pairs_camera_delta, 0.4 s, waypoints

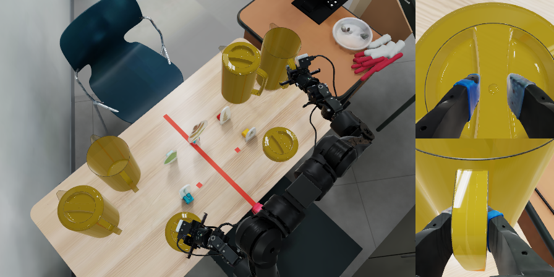R 316 -279 1398, -36 -61 71, 92 -35 16, 7. L -89 344 1336, -62 3 78, 37 -87 33, 20. Camera 1415, 0 -36 -93

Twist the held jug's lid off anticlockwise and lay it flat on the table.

R: position x=-3 y=-1 z=+6 rotation rx=+1.0 ry=-0.6 rz=+0.0 grip=-7 | L: position x=-1 y=+2 z=+7 rotation rx=-0.2 ry=+0.2 rz=+0.1 grip=-20
